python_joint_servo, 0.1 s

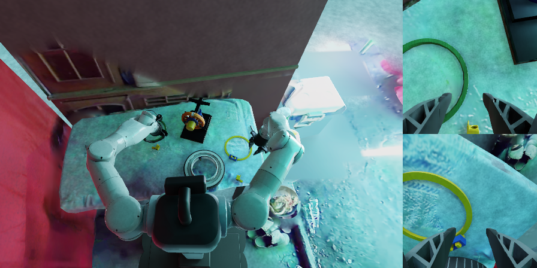R joints 10 -51 -71 -54 -134 41 -52, 424 -357 77, -14 30 -94, -90 -43 0, 42. L joints 5 -58 24 -65 -98 43 2, 569 167 78, 30 -18 -94, -51 -86 0, 41. Camera -169 -33 1320, 50 -3 -86, -5 -100 0
right.servo_j([0.168, -0.884, -1.231, -0.941, -2.342, 0.719, -0.912])
right.gripper.move(0.042)
left.servo_j([0.093, -1.007, 0.414, -1.127, -1.713, 0.752, 0.039])
left.gripper.move(0.041)

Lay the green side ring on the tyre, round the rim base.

right.gripper.move(0.041)
left.servo_j([0.084, -1.014, 0.424, -1.106, -1.714, 0.756, 0.018])
left.gripper.move(0.040)
